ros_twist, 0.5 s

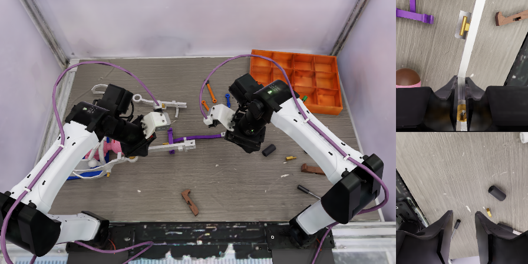R 227 -145 194, 6 24 -97, 97 -25 0, 30. L 216 154 188, 11 -53 -84, -95 -31 7, 8. Camera -162 -9 962, 49 1 -87, -1 -100 -2

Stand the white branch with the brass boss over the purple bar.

right_twist: {linear: {x: 0.000, y: -0.001, z: 0.003}, angular: {x: 0.01, y: -0.01, z: 0.00}}
right_gripper: {position: 0.030}
left_twist: {linear: {x: 0.102, y: -0.076, z: -0.013}, angular: {x: 0.04, y: 0.00, z: 0.05}}
left_gripper: {position: 0.000}
